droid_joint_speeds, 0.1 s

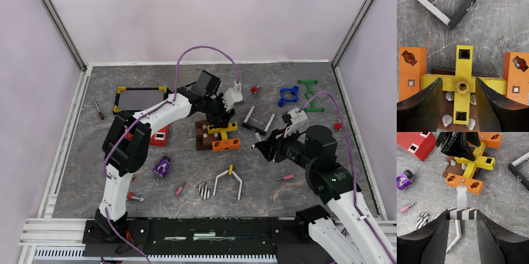R joints 18 37 34 -19 -19 11, 226 -165 210, 73 59 -35, 51 -81 -30, 32. L joints -37 122 97 -27 27 31, 381 -62 93, 16 -69 -71, -98 -21 -1, 38. Camera -172 6 956, 50 3 -86, 1 -100 -3

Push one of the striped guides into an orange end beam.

[-0.03, 0.02, 0.01, -0.02, -0.06, -0.02, 0.79, 0.00, -0.01, -0.02, 0.02, 0.01, 0.00, 0.55]
